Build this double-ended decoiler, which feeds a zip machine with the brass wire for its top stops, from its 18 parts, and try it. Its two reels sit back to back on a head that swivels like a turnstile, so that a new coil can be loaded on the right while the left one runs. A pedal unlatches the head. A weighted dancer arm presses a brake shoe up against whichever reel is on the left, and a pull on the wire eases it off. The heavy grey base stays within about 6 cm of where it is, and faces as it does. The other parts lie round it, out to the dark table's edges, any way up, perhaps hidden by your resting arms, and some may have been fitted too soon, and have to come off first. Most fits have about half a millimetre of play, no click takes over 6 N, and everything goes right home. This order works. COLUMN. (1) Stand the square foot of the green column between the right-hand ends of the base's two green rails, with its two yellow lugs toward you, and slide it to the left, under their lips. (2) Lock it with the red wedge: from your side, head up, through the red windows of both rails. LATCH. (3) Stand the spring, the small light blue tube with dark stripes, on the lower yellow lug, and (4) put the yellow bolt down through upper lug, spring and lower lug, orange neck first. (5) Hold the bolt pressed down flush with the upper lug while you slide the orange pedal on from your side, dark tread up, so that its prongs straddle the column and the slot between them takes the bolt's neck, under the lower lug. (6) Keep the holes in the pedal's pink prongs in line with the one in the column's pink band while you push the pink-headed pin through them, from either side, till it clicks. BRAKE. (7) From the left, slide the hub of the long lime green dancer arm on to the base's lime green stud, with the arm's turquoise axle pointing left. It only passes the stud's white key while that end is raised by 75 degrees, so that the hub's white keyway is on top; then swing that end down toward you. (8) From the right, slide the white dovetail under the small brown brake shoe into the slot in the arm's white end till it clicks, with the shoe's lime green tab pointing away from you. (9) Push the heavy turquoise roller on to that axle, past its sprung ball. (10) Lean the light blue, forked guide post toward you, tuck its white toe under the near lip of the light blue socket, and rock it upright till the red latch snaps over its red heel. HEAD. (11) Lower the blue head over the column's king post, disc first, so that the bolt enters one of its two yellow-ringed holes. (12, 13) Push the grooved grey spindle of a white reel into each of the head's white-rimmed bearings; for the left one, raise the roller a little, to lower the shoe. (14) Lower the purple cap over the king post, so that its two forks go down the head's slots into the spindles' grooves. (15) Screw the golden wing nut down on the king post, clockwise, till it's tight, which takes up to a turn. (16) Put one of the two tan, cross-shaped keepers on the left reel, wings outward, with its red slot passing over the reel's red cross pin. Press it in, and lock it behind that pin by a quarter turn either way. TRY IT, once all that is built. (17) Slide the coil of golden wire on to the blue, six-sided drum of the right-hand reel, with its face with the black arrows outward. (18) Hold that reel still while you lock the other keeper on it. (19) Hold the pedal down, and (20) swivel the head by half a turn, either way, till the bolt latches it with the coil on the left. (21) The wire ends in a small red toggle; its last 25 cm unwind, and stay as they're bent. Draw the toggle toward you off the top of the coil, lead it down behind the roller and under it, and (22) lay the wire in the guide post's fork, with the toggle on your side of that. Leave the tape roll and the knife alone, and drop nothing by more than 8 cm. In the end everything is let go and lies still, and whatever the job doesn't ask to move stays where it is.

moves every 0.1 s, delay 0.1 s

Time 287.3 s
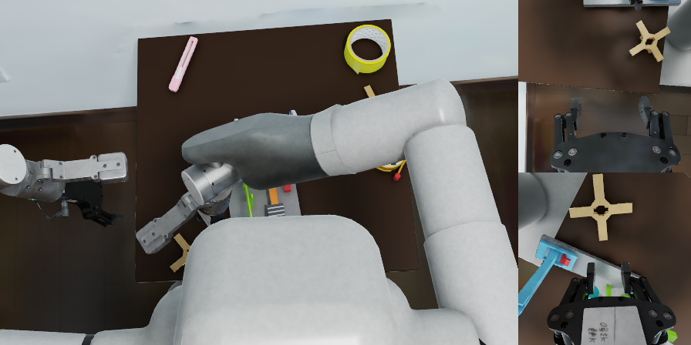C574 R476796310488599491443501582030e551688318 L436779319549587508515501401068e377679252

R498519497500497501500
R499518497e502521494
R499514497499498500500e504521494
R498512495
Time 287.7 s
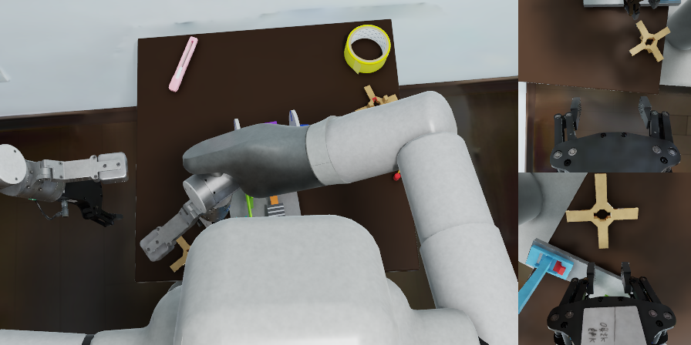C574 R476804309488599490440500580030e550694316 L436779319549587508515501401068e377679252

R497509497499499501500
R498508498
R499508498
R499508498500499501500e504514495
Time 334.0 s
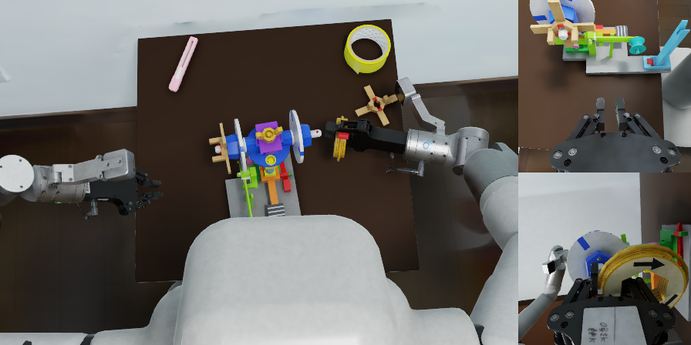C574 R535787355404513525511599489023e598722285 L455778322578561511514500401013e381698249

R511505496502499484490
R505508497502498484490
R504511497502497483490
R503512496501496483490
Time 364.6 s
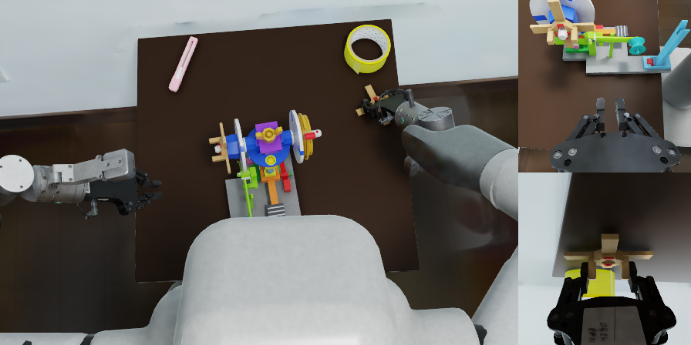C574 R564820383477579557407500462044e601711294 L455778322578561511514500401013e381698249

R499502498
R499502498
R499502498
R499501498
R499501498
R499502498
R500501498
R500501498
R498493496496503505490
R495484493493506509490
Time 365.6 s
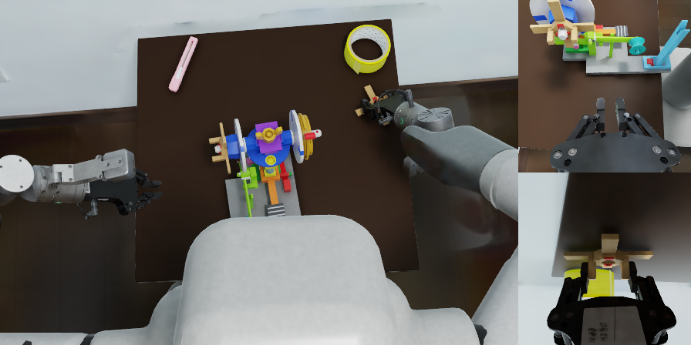C574 R563820382477580556407499463044e601711293 L455778322578561511514500401013e381698249

R494482495492508511490
R493483499493510513490
R493485499492510513490
R493487496491510512490
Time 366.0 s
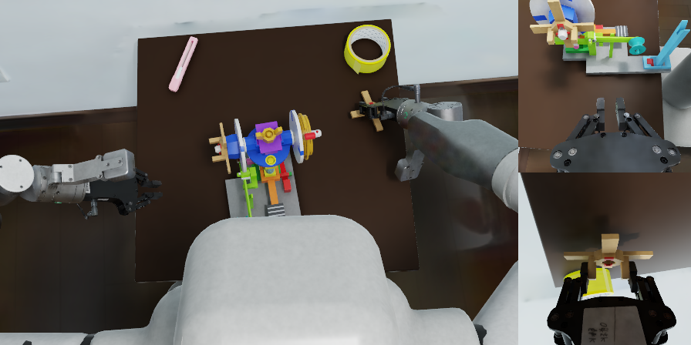C574 R560815378470583548405479476044e605709292 L455778322578561511514500401013e381698249

R493487496490510512490
R493488496490510512490
R494488497490511512490
R495488496489511511490
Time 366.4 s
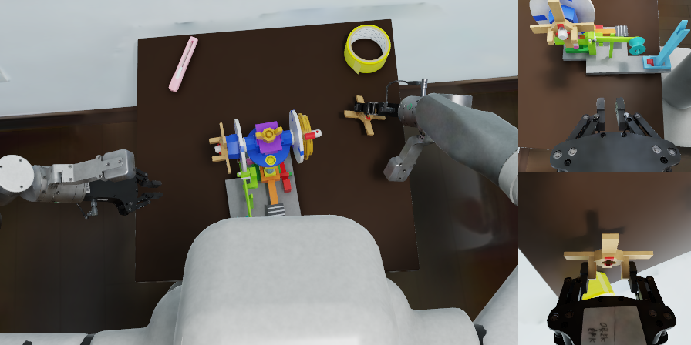C574 R557811374461584538409459496044e606708291 L455778322578561511514500401013e381698249

R496488496489511510490
R495488497489511510490
R495489496489511510490
R495489496489511510490
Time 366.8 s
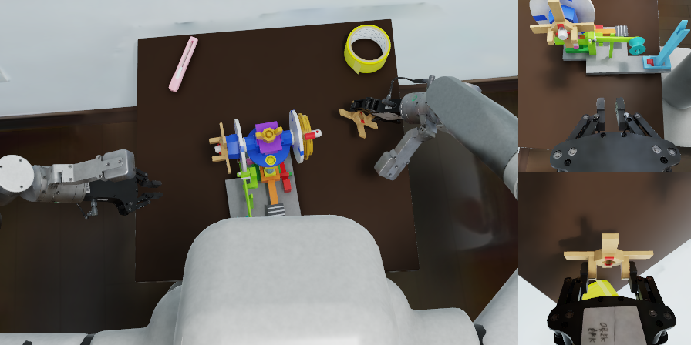C574 R553808371453584529417447518044e607707290 L455778322578561511514500401013e381698249

R495489496488510510490
R495489496487510509490e499496504
R495489497487510508490
R495488497488510508490
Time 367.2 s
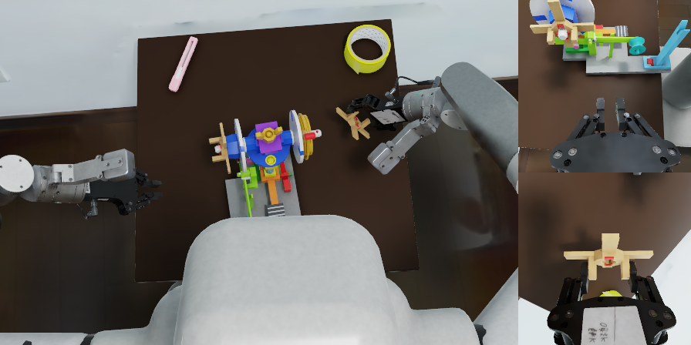C574 R550804367445581520430443542044e607707291 L455778322578561511514500401013e381698249

R494488497487510508490
R494489496486510508490
R494489497487510507490
R494489497487509507490
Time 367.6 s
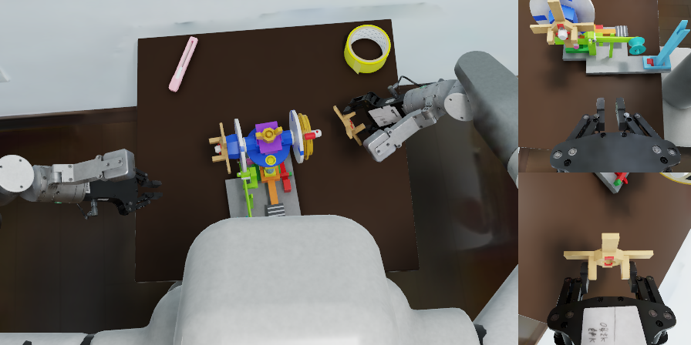C574 R547800363439578511444447563044e606707292 L455778322578561511514500401013e381698249

R493489496486509507490
R494489496485509507490
R494489496485509506490
R494489497485510505490
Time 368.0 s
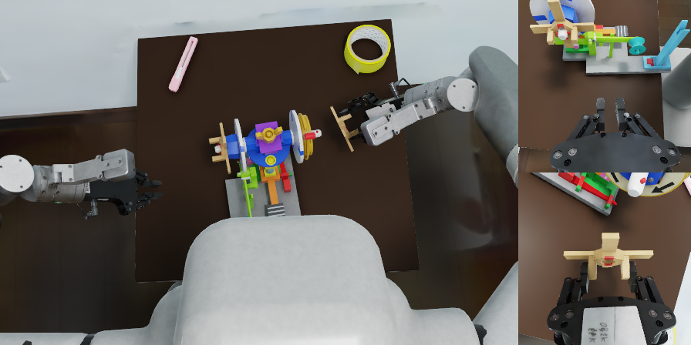C574 R544796359432573501458459581044e605708292 L455778322578561511514500401013e381698249

R493488497485509506490
R493489496485508506490
R494490496484508505490
R493490495483508505490
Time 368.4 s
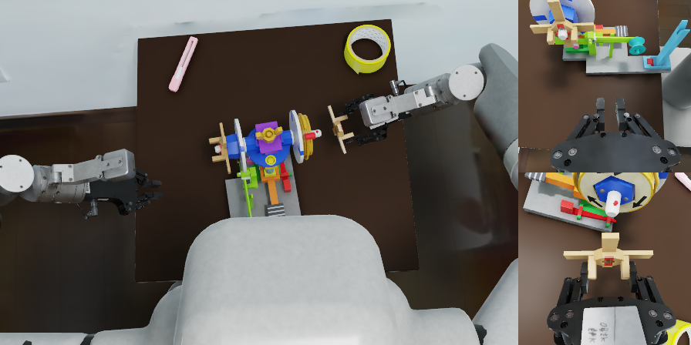C574 R541792356425566492473481594044e603709294 L455778322578561511514500401013e381698249

R493490495483508504490
R493490494484508504490e497495507
R493492497490505503490e499493507
R497497499495501500490
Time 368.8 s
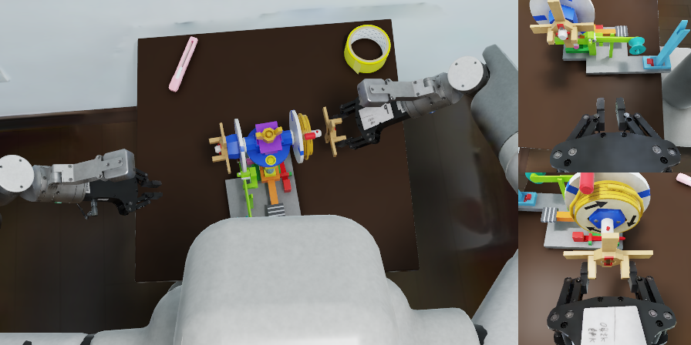C574 R537788353421559486483500599044e601709295 L455778322578561511514500401013e381698249

R495496501497501500490
R493496501497501500490
R493495501498501501490
R495496502
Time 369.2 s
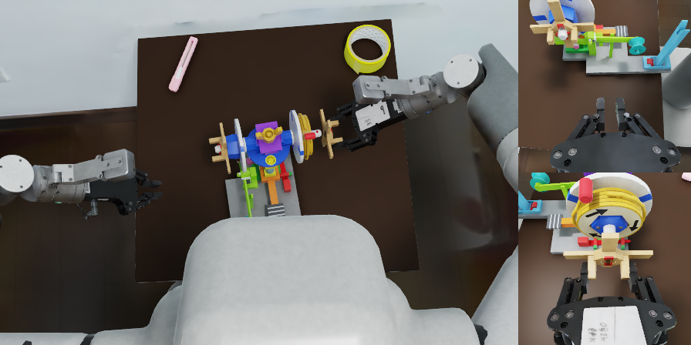C574 R535788352420559484484505599044e601708296 L455778322578561511514500401013e381698249

R498497502
R499498502e501494504
R500498502e501494504
R502498502
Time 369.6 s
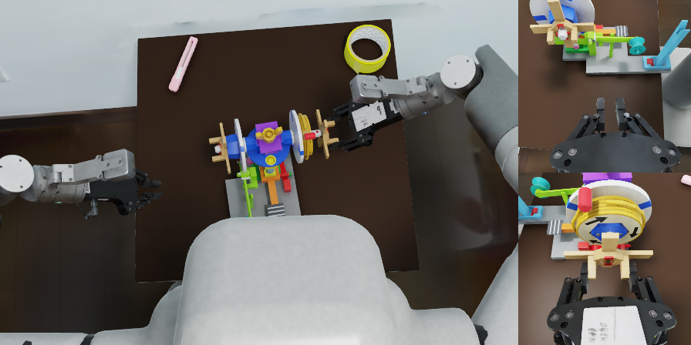C574 R534788352420558484485506599044e601708296 L455778322578561511514500401013e381698249

R502497503
R501498502
hold
hold
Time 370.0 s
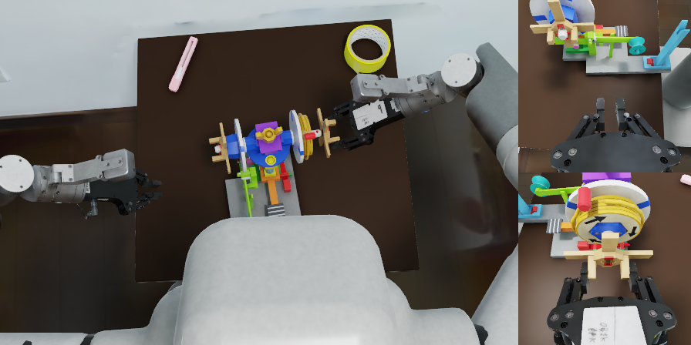C574 R534787352420558484484505599044e601707297 L455778322578561511514500401013e381698249

hold
hold
R498500500499500500490
R497500500
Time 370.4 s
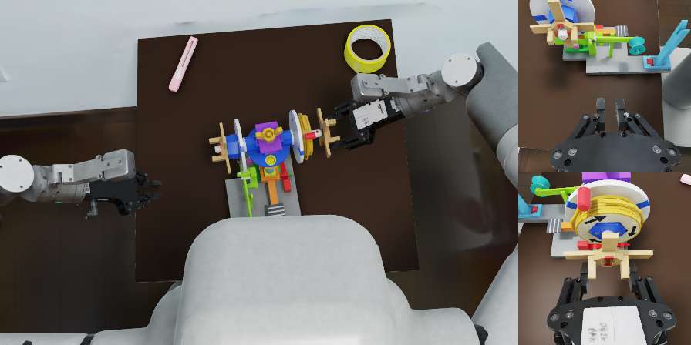C574 R534787352420558484485506599044e601707297 L455778322578561511514500401013e381698249

R495500500
R495500499
R494500499
R494500499e497495505
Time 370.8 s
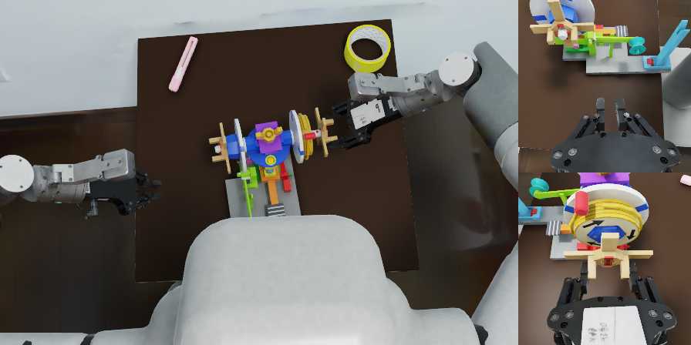C574 R533787352420558484485506599044e600707297 L455778322578561511514500401013e381698249

R495500499e498494506
R495500498
R494500498
R495500499
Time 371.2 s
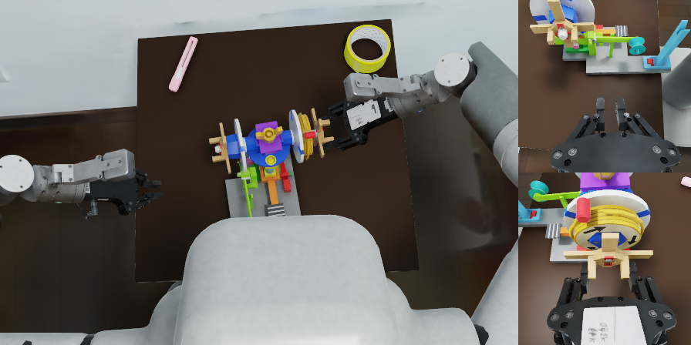C574 R531787352420558484485506599044e600705298 L455778322578561511514500401013e381698249

R495500499
R494499499
R494499498
R495500499
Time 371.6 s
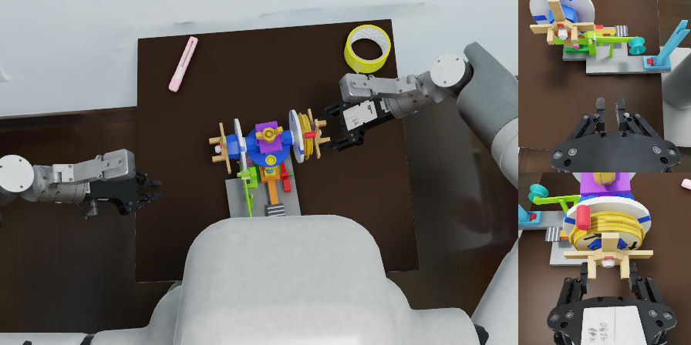C574 R529787352420558484485506599044e600705298 L455778322578561511514500401013e381698249

R495500499e497495505
R494500499e497495506
R496500498
R497499498
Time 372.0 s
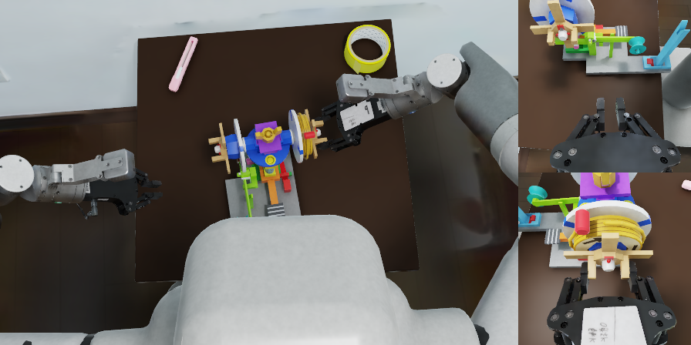C574 R528787352420558484485506599044e600704299 L455778322578561511514500401013e381698249

R498500499
R498500499
R497500499
R497500499
R498500499
R498500499
